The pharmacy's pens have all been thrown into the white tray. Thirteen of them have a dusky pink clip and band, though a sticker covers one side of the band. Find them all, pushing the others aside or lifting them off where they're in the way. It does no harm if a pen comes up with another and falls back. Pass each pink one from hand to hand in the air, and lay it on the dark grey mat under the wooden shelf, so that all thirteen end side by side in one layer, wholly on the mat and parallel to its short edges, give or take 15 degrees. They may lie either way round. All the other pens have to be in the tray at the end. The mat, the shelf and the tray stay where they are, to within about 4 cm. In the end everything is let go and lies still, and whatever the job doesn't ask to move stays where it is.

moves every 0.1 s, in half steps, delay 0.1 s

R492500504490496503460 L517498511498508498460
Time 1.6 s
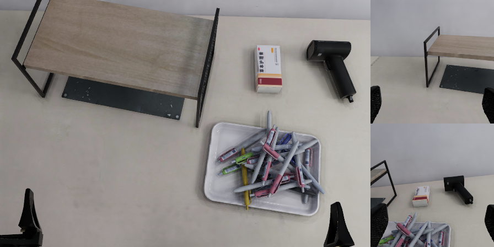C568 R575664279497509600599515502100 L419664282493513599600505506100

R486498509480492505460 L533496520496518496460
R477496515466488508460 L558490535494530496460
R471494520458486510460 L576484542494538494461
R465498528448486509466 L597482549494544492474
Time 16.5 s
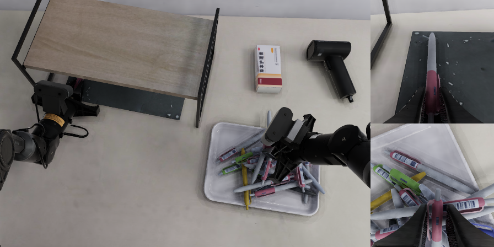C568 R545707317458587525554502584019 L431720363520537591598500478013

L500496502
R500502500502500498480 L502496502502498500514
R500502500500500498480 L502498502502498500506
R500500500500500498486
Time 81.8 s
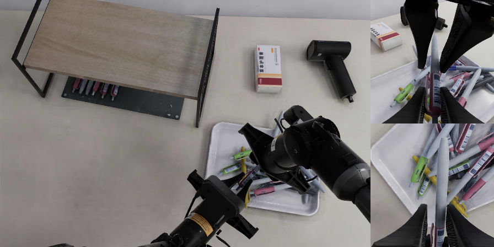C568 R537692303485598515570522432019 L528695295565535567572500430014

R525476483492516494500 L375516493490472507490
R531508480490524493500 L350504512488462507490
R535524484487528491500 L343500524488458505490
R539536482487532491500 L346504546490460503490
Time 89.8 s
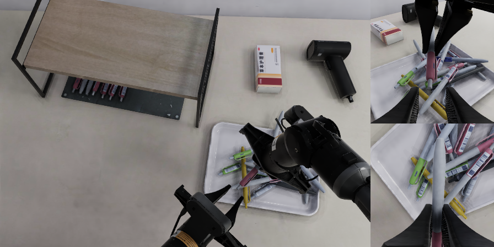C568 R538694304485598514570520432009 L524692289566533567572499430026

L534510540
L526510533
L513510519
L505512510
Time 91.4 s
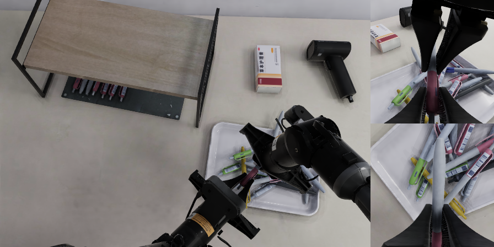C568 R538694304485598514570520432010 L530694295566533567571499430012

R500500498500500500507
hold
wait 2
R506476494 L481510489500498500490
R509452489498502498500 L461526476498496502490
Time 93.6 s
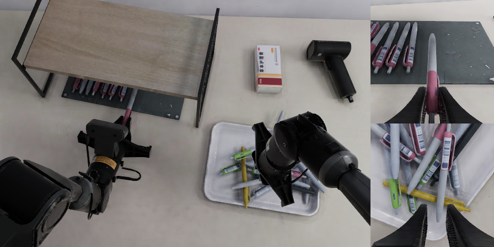C568 R539701300494600502528504404019 L463712337519541589598500479012

R514524491492508494500 L499512556508500498490
R512518491494504494500 L499506524
R510516491494502494500 L498502506
R510514491494502494500
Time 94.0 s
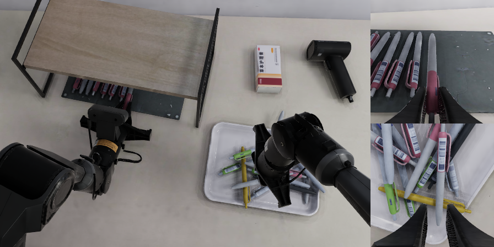C568 R539702300494600501525502403019 L463715346520538590598500479012

R510514493496500494500
R510512493
R508510496
R506508496
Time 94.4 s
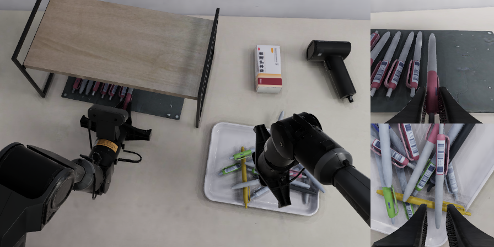C568 R540703300496600500524501403019 L463715346520538590598500479012

R504506496
R502504496
R502500498
hold
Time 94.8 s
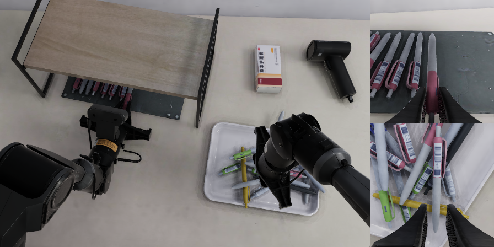C568 R541704299497600499524500403019 L463715346520537591598500479012

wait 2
R498518500 L503504518
R498536500 L506508536
R498552500 L509514550
R498560500 L509524554494500502490
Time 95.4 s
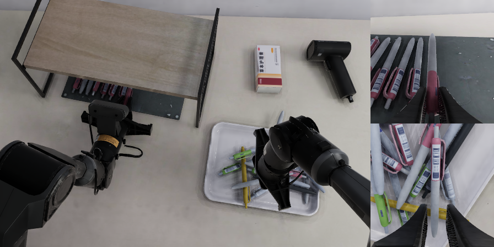C568 R541707299497600499524499403019 L463714350519535592598499480012

R498550502 L506530538492500502490
R498540502 L505532520494500504490
R498522502 L502526506494502504490
R498510500 L502516500
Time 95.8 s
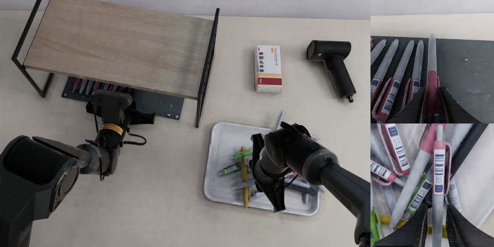C568 R540715299497600499524500403019 L464718357519536591598498481012

L502508498
L502506498
L502506498
L502506496
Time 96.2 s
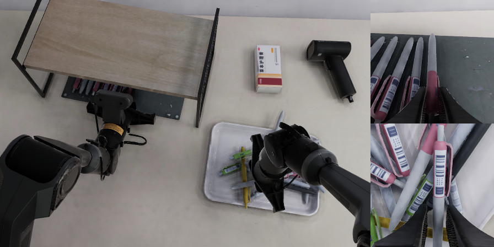C568 R540716299497600499524500403019 L464719357519537591598498480012

R500502498498500500480 L502504498498502502514
R500502498498500500480 L500502498498500502507
R500500498498500500491
R498500498498500500491
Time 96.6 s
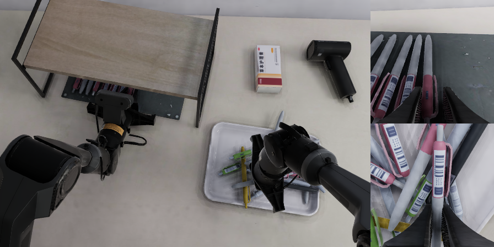C568 R540716299497600499524500403009 L465720357519538590598499480020

R498500498500500500491
hold
hold
R500488500 L497488476
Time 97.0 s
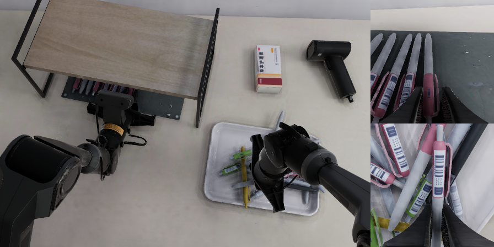C568 R540716299497600499524500403009 L464720357519539590598500479019

R502476500 L489480452
R502456500 L488466419502500498500
R500438504 L492456396504502498500
R497420510506492504491 L516448385504508496508
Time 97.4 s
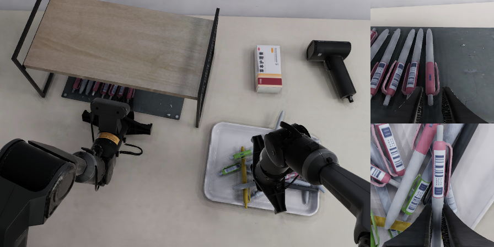C568 R541714298498600497524498403009 L463717348519540590598501479019

R495414510510484505491 L538446384504512496508
R491422515514470505491 L570450392504520496505
R489434517518458507491 L593454399504524496500
R487446519521450509491 L607458404504526496500
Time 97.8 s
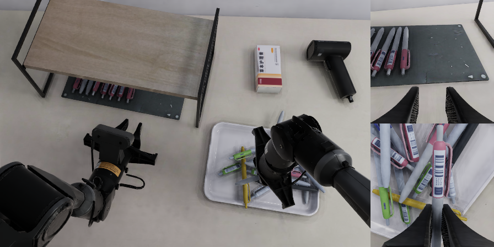C568 R541703300496600501534502406009 L471709329528539588595500469026

R485452519523448509491 L611462406504526498500
R483458519523450509491 L609468406502526498500
R485462519523454509491 L607472404500528500500
R487468517521462509491 L609472404500528500500
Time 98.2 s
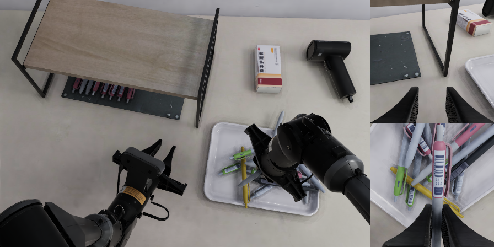C568 R539697302491599508559511420009 L491702313544536582589499454026

R489474515516470507491 L613470406500528500500
R493480510512482505491 L613468410500528500500
R494484508508492504491 L611468412500528500500
R498486506508498504491 L594474425500524500500
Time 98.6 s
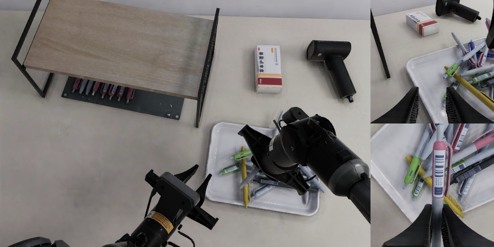C568 R537695303487599511571517431009 L510697298558536574579499439026

R498486506506500504491 L579478438502520500500
R498488506506500502491 L544488464500510500500
R498488506506500502491 L519494483
R498490506506500502491 L504500494
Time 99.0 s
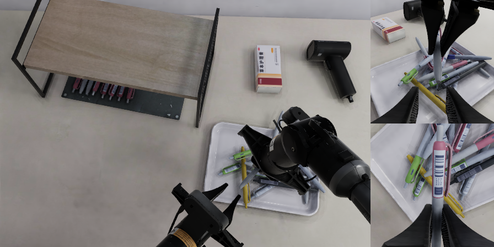C568 R537695303486598512571518432009 L522693289565535567572500430026

R498492504
L502498498
hold
hold
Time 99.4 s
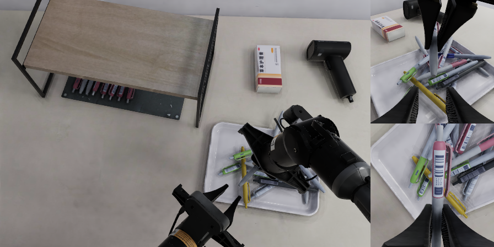C568 R537693303485598514571520432009 L522694288565536567572499431026

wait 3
L515496513
L530492528498500502500
L538494542
L537502548496498506500
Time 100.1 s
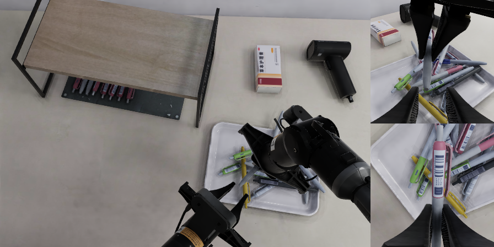C568 R537693303485598514571520432009 L525692289566535566571498430026

L528510543496498506500
L520514533498498506500
L507514522
L501514514
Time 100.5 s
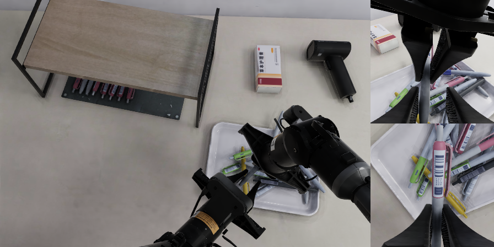C568 R537693303485598514571520432009 L532690295566536566571499430026

L497512510
L494512508
L494512508
L492512508
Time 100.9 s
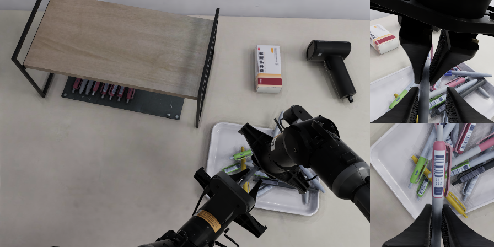C568 R537693303485598514571520432009 L533691296565537566571499430026

L494510506498498502473
L496506504500498500473
L500502500500500500487
L500502498500500500491
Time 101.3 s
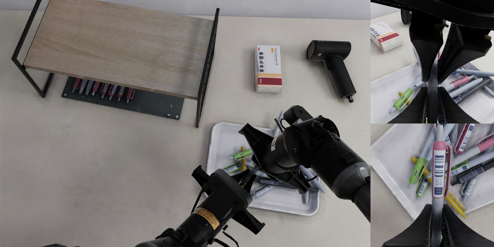C568 R537694303485598514571520432009 L532692297564538567572499431009

L500502498500500500491
L500502498500500500491
R500500502500500500514
R500500502500500500511
R500500500500500500507
hold
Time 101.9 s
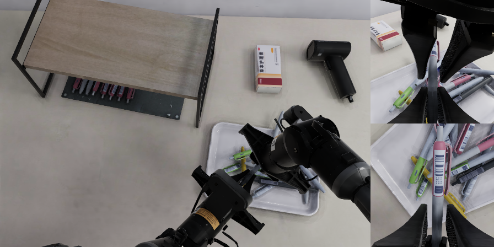C568 R537694303485598514571520432019 L532693297564538567572500431009

L500496500
L500496500
R504474498 L481508489500498500491
R508450494 L461522476500496500491
R522454499500504502500 L416524472496484502491
R538472504498506502500 L385514476496474502492
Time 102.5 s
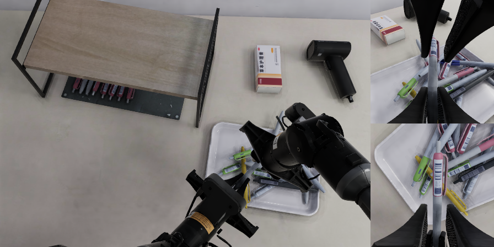C568 R538689304485598515571522432019 L527696295562539568574501432009

R553502513498510504500 L359506492496464500491
R557520521498510506500 L350506504496460500492
R559532523500510506500 L355512532496460500492
R559540525500512506500 L363518553498464498491
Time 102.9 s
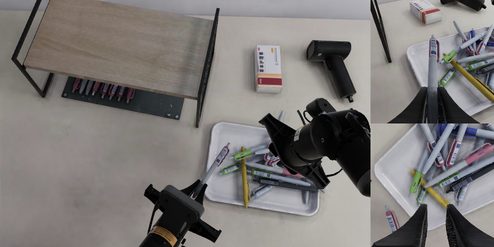C568 R546688306483597516565523428019 L504698293547543577585501448009

R559546525500512506500 L374524583502468498491
R559548525498512508500 L387526596504472496491
R559550525498510508500 L404532607504478498492
R559548523498510508500 L412536611504482498491
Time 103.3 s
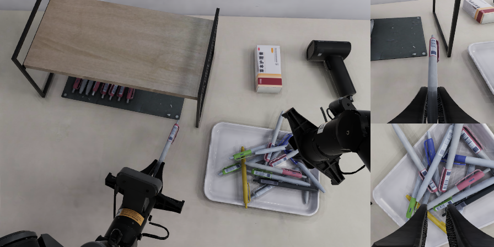C568 R556694311481596519558527423019 L483703307530543585594500467009

R557548523498510506500 L424538614504486500492
R557546523498510506500 L438534617506488498492
R551544519498510506500 L456530619508492498491
R545538520498508506500 L468528618508494498491
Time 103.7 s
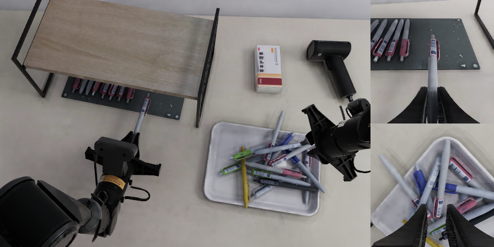C568 R566700315479595521551529419019 L469710326521542589597500477009

R537530516500506504500 L486522605508498498492
R531524516500504504500 L499520592506500500491
R519516513 L505516556
R509510510 L505512524
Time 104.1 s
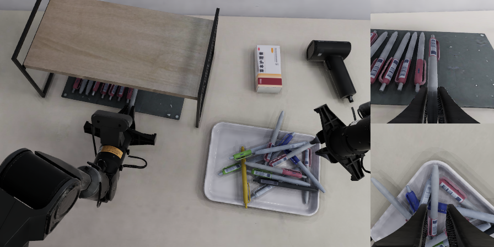C568 R572705317477595521546530416019 L466713344518537591598498481009

R502506506 L504508506
R502504506 L502506502
R502504506 L502504502
R502504504 L502502502
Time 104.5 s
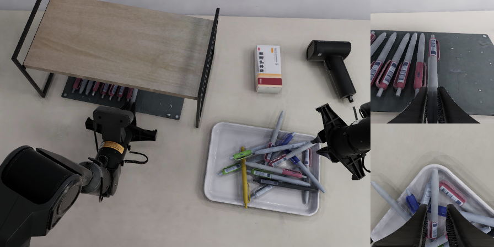C568 R572705318477595521546530416019 L466714345518537591598499481009

R500504502
hold
hold
hold
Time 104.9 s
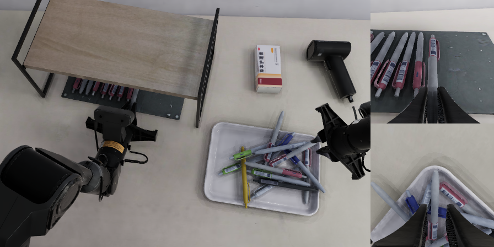C568 R573706318476595521546530417019 L466715345519538591598499480009

hold
R496518504 L505504520
R493534510 L508508540
R489548513 L511514555
R487556513 L513518559
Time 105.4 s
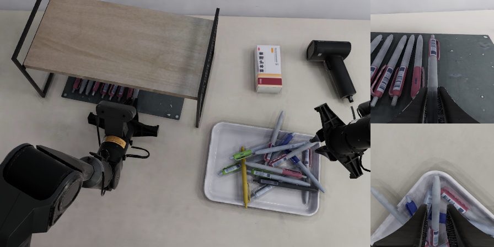C568 R573708319477595522546530416019 L467715348519537591598499480009

R484548509 L510524544496500500491
R484540503 L505526526
R488524499 L503520510
R492514494 L500510504
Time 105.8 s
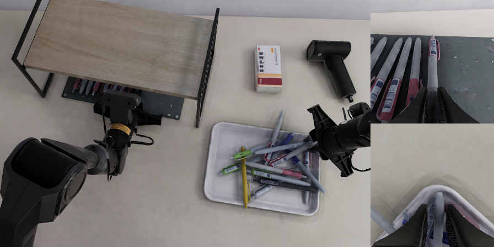C568 R571716322477595522545531416019 L469719357519538590598499480009

R493508490
R493506490
R493504490
R493506488
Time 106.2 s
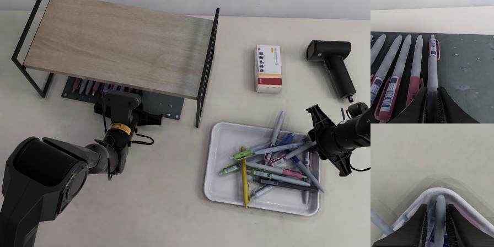C568 R571717322477595523545531417019 L469720357519539590598499480009

R493504490498500498480 L500500500500500500514
R496504492498500498480 L500500500500500500509
R500500496500500500491 L500500500500500500505
R502500496500502500491
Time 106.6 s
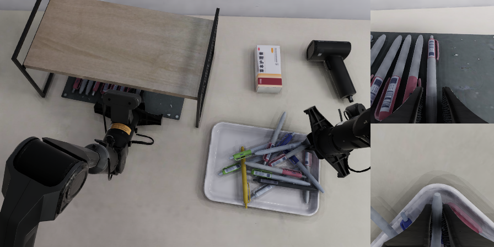C568 R570717322477595522546531417009 L469720357519539590598499480018

R502500496500502500491
hold
R514490503500500496491 L494488470
R527478511502500494491 L489478443
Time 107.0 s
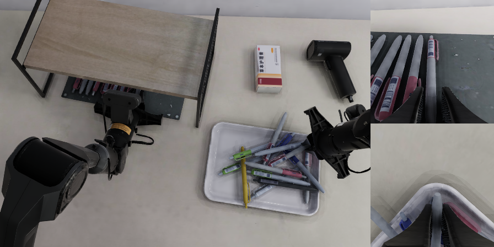C568 R570717321477595522546531416009 L468720357519539590598499480018

R523442509502498494491 L489462404502502500500
R515406511504498496491 L496446382504504498500
R472396492500490498491 L523438371506512496509
R434404471494482500491 L543438368506516496509
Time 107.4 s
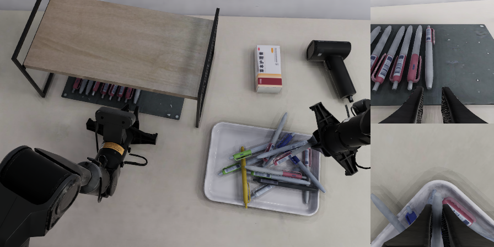C568 R572710321479595522547530417009 L467715341521541589597501477020

R397430449488472503491 L573442368506522496505
R379446440486468505491 L591448371506528496500
R374456437486468505491 L599452374504530496500
R376460437486468503491 L599454374504530496500
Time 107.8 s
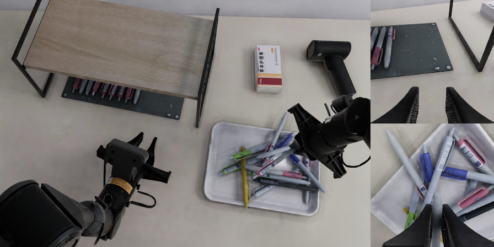C568 R556699313475596512558525423009 L480706319535539585592500462026

R395464446488474503491 L599456374504530496500
R412466457490478503491 L597460373502532498500
R449472479496488502491 L595464373500532500500
R476478495500494502491 L593466373500532502500
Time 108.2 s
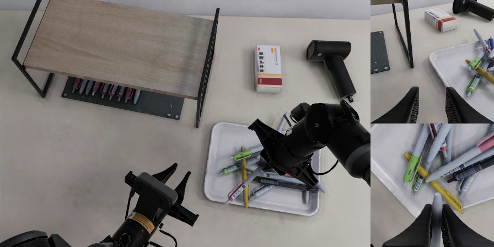C568 R539696303473596500570520431009 L499698298553535577583499444026

R492482504 L582470393500526502500
R496484508 L569472412500522500500
R496484508 L539482448500512500500
R496484508 L517492475
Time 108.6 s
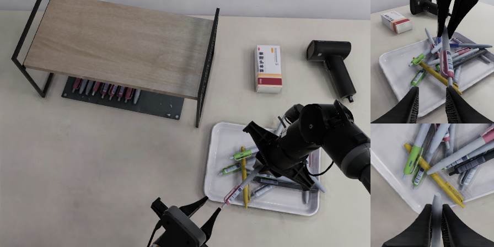C568 R537696302473596499571519432009 L512694282564535568573500432026

R498486506 L502496492
R500492504 L500496496
R500496502 L500496496
L500496496
